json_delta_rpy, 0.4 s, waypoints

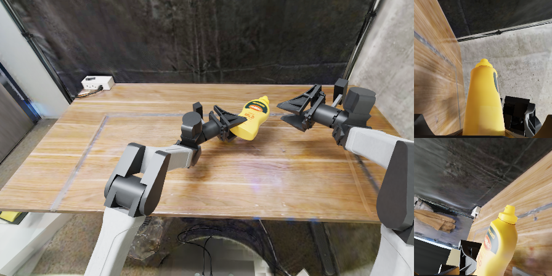R 555 -213 192, 71 69 -12, 26 -42 -87, 74. L 560 -97 132, 53 -85 8, -15 0 99, 48. Camera 30 11 622, 69 3 -72, 2 -100 -1

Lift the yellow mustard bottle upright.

{"right": {"position": {"x": -14.7, "y": 14.9, "z": -35.2}, "rotation": {"roll": 13.9, "pitch": 11.0, "yaw": 8.0}}, "left": {"position": {"x": -1.5, "y": 5.0, "z": -8.6}, "rotation": {"roll": -0.8, "pitch": 2.0, "yaw": 0.8}, "grip": 0.27}}
